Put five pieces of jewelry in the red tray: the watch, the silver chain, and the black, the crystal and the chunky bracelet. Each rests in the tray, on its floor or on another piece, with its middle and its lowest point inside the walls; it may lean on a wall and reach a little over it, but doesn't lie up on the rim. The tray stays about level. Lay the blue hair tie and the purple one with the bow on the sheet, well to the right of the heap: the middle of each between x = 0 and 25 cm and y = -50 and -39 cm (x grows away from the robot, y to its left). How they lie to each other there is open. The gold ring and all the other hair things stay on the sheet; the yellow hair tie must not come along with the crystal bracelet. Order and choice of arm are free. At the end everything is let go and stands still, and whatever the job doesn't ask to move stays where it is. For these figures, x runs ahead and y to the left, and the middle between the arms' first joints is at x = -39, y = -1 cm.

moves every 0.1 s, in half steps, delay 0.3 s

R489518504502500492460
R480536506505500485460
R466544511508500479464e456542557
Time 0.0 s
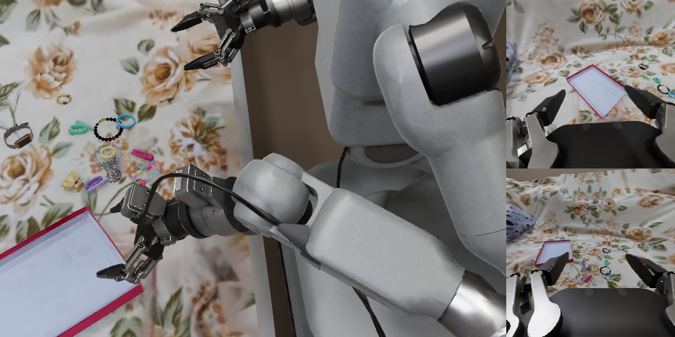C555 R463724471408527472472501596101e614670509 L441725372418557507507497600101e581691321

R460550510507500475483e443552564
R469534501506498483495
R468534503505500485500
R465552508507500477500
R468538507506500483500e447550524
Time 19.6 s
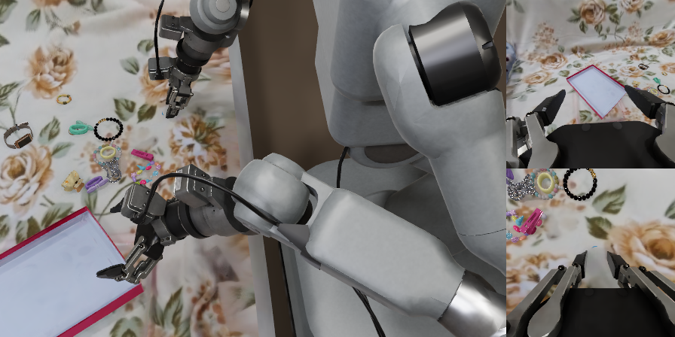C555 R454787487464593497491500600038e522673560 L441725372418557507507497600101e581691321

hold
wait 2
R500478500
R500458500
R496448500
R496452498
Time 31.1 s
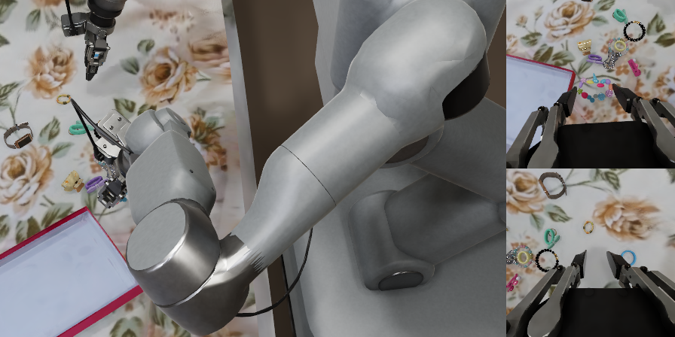C555 R411775504464593491477500597040e501658559 L433773425463589526558500581064e484662328

R511502425499486502500 L465496428497488501500
R509502453499492502500 L477498456500492500500
R510502456500492500500 L478500457500494500500
R511504443500488500500 L474500443500492500500
R516504424500486500500 L465500428499490502500
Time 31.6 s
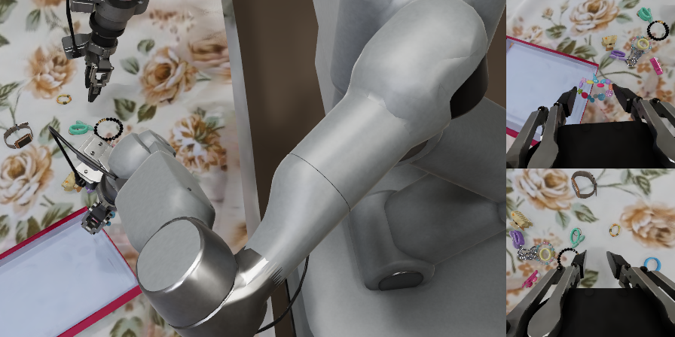C555 R413775490464593488468501595040e496659556 L428772411462589523552500585064e488658321

R510502454500492500500e473496483 L478502452499492502500
R511502452500492500500e473492483 L477502454500492500500
R508502446502490501500 L474502443500492500500e509482486
R513502425499486502500 L464500426497488501500e512480484
R508500455499490502500 L478500452498492499500
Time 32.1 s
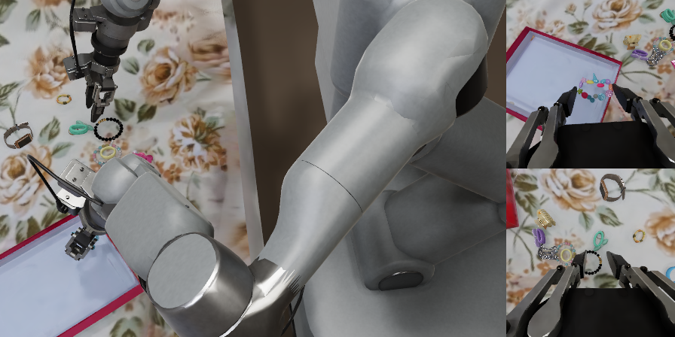C555 R416776477465593485461501592040e491661552 L422772399460589522546499589064e492656316

R508502455500492500500 L481502456500494500500
R509504443500490500500e467502471 L474502443500492500500
R512502426500486500500e462502464 L465502424497488501500
R506500459502492501500 L476502451500492500500
R506502463500492500500 L484518468
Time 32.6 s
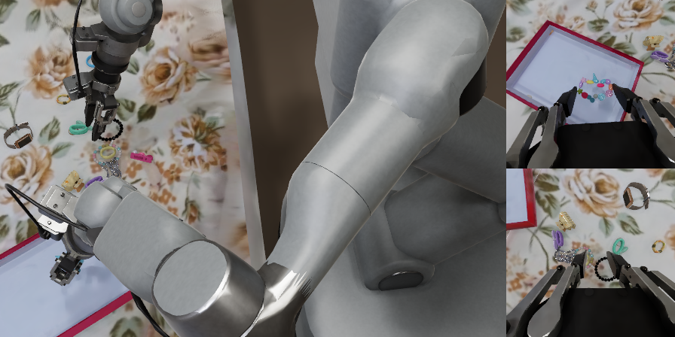C555 R418776463466592481453500588040e485662547 L416772386459589519540499592064e494653313

R508504460500492500500 L487530472500498500500
R508502455499492502500e471494473 L489534466
R505502465502494501500e472488476 L494530475498496499500
R503502475502494501500 L493524481
R501500485 L498514490
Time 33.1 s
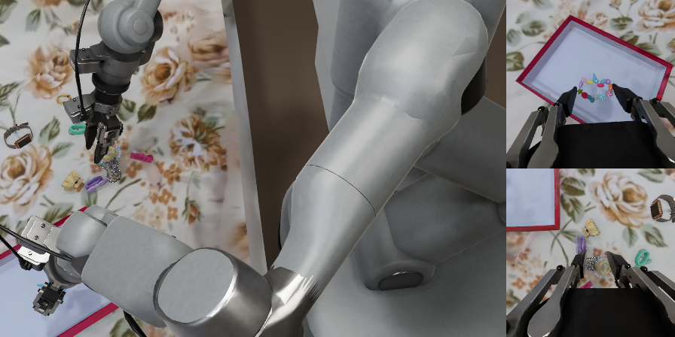C555 R420776450467592478446501584040e479663541 L411775375458589517535499594064e496653312

R501502494 L500514496
R501502489502498501500e483486485 L500518500
R501502485e479484484 L503522499
R499500488502496501500 L503520499
R498500490 L503520499
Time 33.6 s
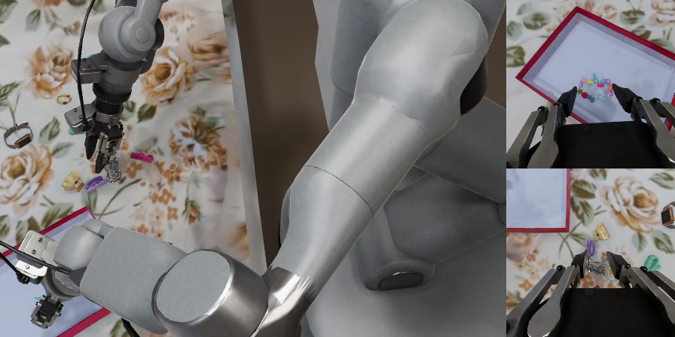C555 R421776445468592477443500583040e475662537 L409779372458589515533500594064e495655313

R499502488 L503518499
R500502491500498500500 L503514499
Re490486493 L503508499
Re491486496 L502504501
L502504501
